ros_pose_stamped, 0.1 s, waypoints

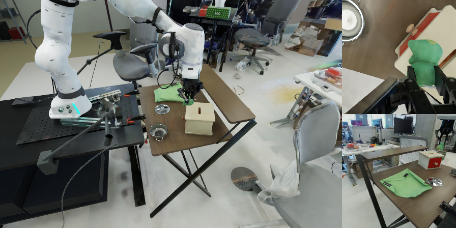R 593 -226 197, 2 1 -100, 92 39 2, 29. Camera 352 -908 733, 16 74 -66, 98 -21 0
pose: {position: {x: 0.5934, y: -0.2257, z: 0.1972}, orientation: {x: 0.554, y: 0.832, z: 0.011, w: 0.006}}
gripper: {position: 0.0288}

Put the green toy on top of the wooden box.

pose: {position: {x: 0.6518, y: -0.2202, z: 0.1826}, orientation: {x: 0.554, y: 0.832, z: -0.001, w: -0.003}}
gripper: {position: 0.0000}
